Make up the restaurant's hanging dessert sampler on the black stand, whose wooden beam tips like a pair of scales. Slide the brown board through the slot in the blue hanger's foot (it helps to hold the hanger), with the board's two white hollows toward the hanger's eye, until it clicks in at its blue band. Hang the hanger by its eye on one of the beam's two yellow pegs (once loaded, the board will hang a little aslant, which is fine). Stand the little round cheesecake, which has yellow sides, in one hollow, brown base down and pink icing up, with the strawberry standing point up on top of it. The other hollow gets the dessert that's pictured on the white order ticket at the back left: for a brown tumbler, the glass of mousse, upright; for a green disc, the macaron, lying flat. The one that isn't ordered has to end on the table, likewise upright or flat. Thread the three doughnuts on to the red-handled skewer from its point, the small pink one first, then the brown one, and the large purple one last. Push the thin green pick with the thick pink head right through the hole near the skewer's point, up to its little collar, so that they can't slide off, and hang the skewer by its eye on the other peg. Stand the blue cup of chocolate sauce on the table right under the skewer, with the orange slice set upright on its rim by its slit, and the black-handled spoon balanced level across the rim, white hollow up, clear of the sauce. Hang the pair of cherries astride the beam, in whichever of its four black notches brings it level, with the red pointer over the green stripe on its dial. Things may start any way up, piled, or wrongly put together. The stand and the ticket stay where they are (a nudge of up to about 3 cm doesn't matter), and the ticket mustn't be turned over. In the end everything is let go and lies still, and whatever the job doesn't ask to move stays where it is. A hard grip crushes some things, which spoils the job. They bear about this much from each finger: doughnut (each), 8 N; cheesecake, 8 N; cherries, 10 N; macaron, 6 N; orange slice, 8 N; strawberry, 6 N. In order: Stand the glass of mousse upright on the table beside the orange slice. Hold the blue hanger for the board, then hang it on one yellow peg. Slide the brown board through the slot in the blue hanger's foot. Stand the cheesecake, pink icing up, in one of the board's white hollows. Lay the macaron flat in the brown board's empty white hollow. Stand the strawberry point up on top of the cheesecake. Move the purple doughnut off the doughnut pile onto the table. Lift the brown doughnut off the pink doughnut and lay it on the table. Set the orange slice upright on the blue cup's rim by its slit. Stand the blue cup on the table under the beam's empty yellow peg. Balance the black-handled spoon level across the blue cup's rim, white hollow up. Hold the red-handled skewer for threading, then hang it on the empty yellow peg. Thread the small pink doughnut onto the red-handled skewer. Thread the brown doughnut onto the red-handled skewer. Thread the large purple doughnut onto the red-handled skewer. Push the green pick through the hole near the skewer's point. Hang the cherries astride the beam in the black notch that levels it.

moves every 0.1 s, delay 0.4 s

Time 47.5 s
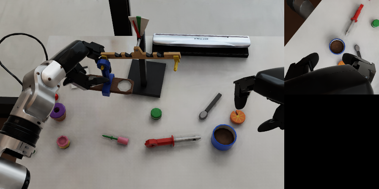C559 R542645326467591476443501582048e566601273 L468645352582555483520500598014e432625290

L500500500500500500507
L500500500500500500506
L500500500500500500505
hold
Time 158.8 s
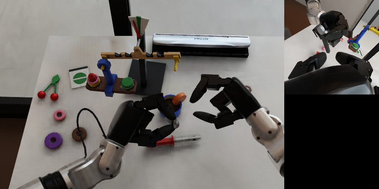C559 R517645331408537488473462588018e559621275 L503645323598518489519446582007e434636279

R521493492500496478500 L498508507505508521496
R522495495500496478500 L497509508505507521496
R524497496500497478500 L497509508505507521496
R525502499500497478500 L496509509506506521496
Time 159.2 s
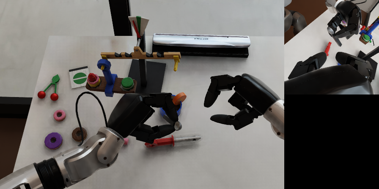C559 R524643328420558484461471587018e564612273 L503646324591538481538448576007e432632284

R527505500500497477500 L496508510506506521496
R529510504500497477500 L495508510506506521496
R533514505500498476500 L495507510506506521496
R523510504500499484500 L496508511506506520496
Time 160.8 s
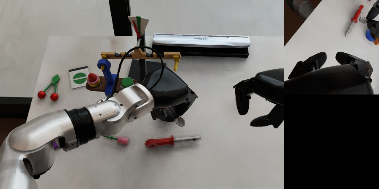C559 R542646326466591476442500582018e567603272 L505658335520595478587494549007e447616300

L496501513504498506497
L496499511503498504497
L496497509503498502497
L496496507502498501497
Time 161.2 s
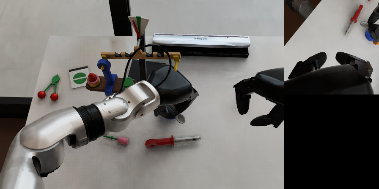C559 R542646326466591476442500582018e567603272 L506660338512597481587500549007e451616301

L497496506
L497496507
L496496507
L497496506
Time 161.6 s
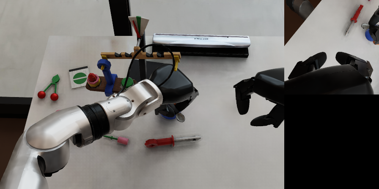C559 R542646326466591476442500582018e567603272 L506661339509598481587501550007e453616301

L499497503
L499498502
hold
hold
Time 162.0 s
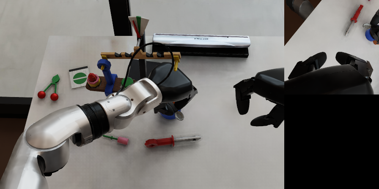C559 R542646326466591476443500582018e567603272 L505661340509598482586501550007e453615301

hold
hold
L501503500500503500497
L501506500500506499497
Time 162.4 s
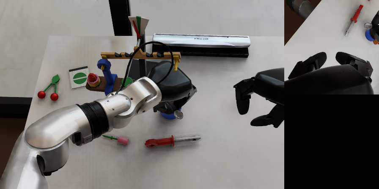C559 R542646326466591476443500582018e567603272 L505660341509598483586501551007e453615301

L500509499501507499497
L500508498500506500497
L500509497499503500497
L500511497
L499511498
L499509498
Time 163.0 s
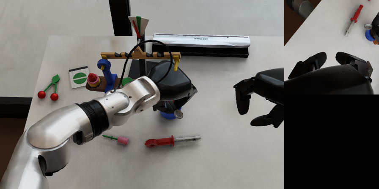C559 R542646326466591476443500582018e567603272 L505661341509598484589500546007e454616301

L499506498
L500504497
L500504497
L500504497
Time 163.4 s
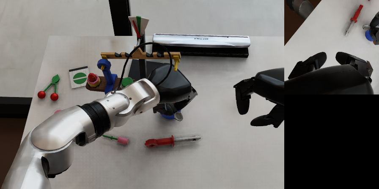C559 R542646326466591476443500582018e567603272 L505663341509598483589499545007e455616301

L499504497
L500503498
L500502499
hold
hold
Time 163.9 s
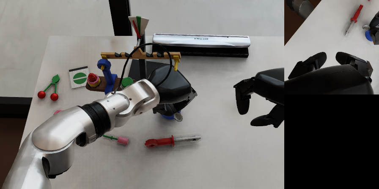C559 R542646326466591476443500582018e567603272 L505664341509598483589500545007e455617301

hold
L500500500500500500514
L500500499500500500514
L500500500500500500510
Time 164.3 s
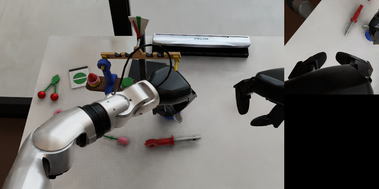C559 R542646326466591476443500582018e567603272 L505664341509598483590500545007e455617301

L500500500500500500506
L499500501500500500506
L500500500500500500505
L500500500500500500505
L500500500500500500505
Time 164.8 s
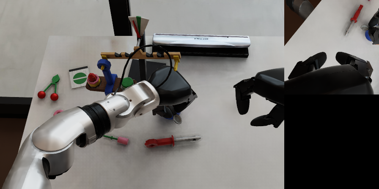C559 R542646326466591476443500582018e567603272 L505665340509598482590500544010e455617300

hold
L500489500
L500478500
L501475499500499499500
L503477497500498498500
L502486493498490495500
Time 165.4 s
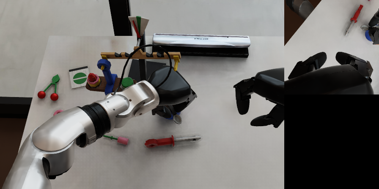C559 R542646326466591476443500582018e567603272 L505664340508598482590500544011e454616301

L500491491497484493500
L499496490496479491500
L498497490497479491500
L497498490497478490500
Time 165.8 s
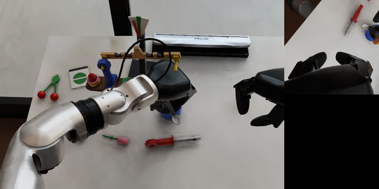C559 R542646326466591476443500582018e567603272 L504658340508598483589501546011e451615301

L496498490497478490500
L497498492497478490500
L497497493498478491500
L497498495498478491500
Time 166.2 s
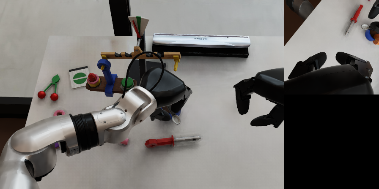C559 R542646326466591476443500582018e567603272 L503659335521596481575496566011e447618299

L496498497499478491500
L496498500499478491500
L496498502499478491500
L496498504499479491500
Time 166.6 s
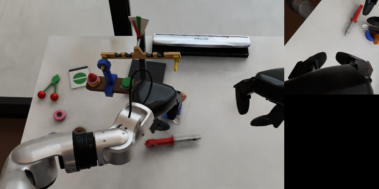C559 R542646326466591476443500582018e567603272 L502660331535592483555495583011e446624296

L495499505498478492500
L495500506498478492500
L494501506498478492500
L493501506498478492500
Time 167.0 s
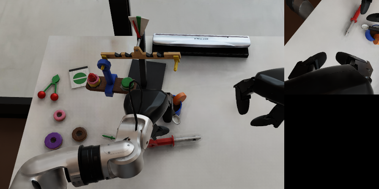C559 R542646326466591476443500582018e567603272 L500661330548587490530494595011e449630292

L493501506498478493500
L495500504500485496500
L496499503501493499500
L498499502
